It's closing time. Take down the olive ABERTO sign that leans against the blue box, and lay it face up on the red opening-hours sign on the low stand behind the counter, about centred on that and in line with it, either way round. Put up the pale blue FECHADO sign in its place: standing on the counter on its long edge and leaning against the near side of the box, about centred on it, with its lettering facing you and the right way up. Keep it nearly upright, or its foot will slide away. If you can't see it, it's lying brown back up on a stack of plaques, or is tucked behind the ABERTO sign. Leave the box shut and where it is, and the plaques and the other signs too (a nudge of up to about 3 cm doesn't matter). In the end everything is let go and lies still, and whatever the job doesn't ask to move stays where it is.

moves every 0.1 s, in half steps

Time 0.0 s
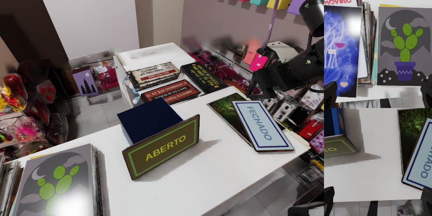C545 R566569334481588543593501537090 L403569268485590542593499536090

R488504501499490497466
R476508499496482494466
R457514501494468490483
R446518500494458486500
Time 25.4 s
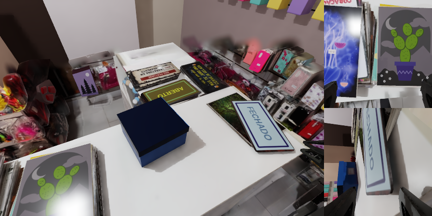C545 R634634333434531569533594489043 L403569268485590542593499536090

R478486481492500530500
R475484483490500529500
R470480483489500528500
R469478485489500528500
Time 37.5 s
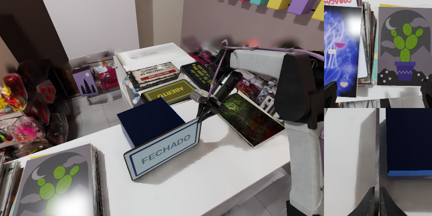C545 R532611345443571459449508586010 L403569268485590542593499536090

R499500502502500501540
R501500498498500499527
R502496492
R502496492
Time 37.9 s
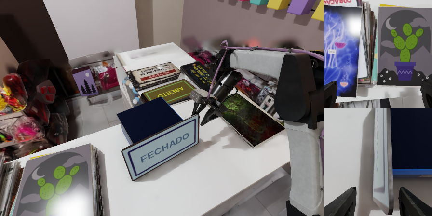C545 R532611346442571461449506586043 L403569268485590542593499536090

R502496492
R502496492
R501498494
R498498499
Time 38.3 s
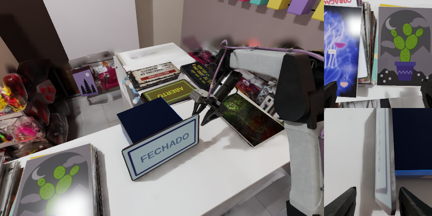C545 R532611345443571459449508586043 L403569268485590542593499536090

R503494508502504501500
R509490518504506502500
R525476530511514505500
R540462542516520508500
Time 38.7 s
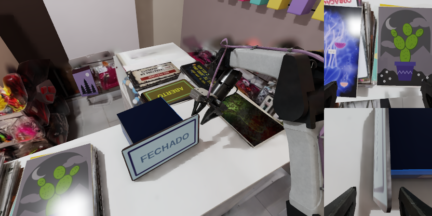C545 R533610347442571461450507586043 L403569268485590542593499536090

R559454549523526511500
R568442553531530515500
R550442538530524512500
R531452524524518510500
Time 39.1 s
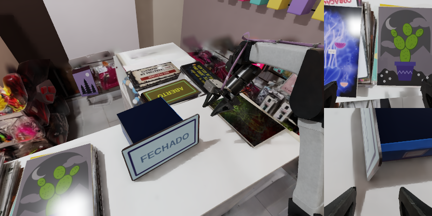C545 R543605353434571476462497593043 L403569268485590542593499536090

R516466517518512509500
R512478512514510507500
R509480509513508506500
R509478509511506505500
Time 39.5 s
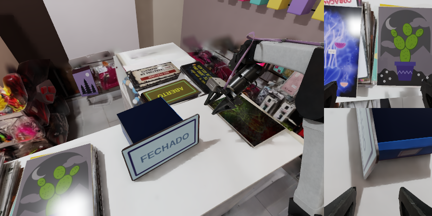C545 R543604354433571479464494593043 L403569268485590542593499536090

R507476508512506503500
R507476508512506503500
R507476508512506503500
R506476505510506503500
R506480505507504504500
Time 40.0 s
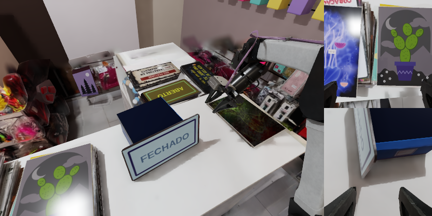C545 R544602355432571482465490593043 L403569268485590542593499536090

R503490504
hold
R500504500
R500504500
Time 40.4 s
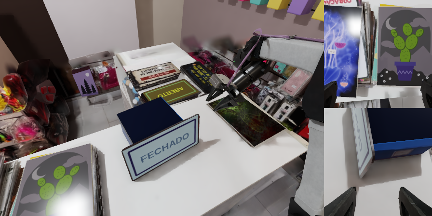C545 R544601355431570484466488593043 L403569268485590542593499536090

hold
hold
hold
hold
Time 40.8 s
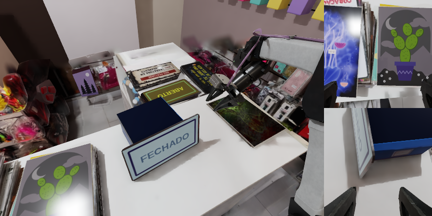C545 R544601355431570484466488593043 L403569268485590542593499536090

hold
hold
hold
hold
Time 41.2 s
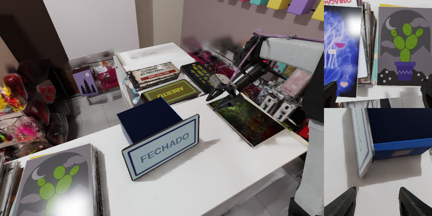C545 R544601355431570484466488593043 L403569268485590542593499536090

hold
hold
hold
hold
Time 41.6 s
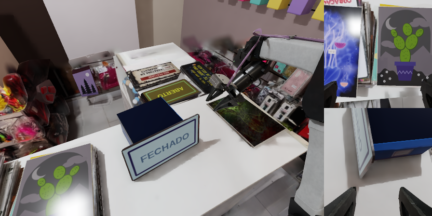C545 R544601355431570484466488593043 L403569268485590542593499536090

done
